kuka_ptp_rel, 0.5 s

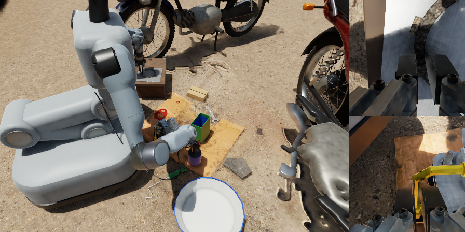R joints -54 51 -23 83 -2 19 -64, 167 -26 118, -37 73 -57, 89 45 -1, 7. L joints 107 -27 -51 -97 -147 16 -65, 224 535 186, 0 1 -100, 97 -26 0, 10. Camera -20 -871 1109, 24 66 -71, 94 -35 0

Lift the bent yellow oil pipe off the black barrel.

R: PTP_REL {A1 -0.01, A2 -1.39, A3 0.43, A4 2.65, A5 0.97, A6 -1.53, A7 -0.57}
R: GRIP(0.0)
L: PTP_REL {A1 -0.13, A2 0.06, A3 0.00, A4 0.02, A5 0.04, A6 -0.07, A7 0.00}
L: GRIP(0.0)
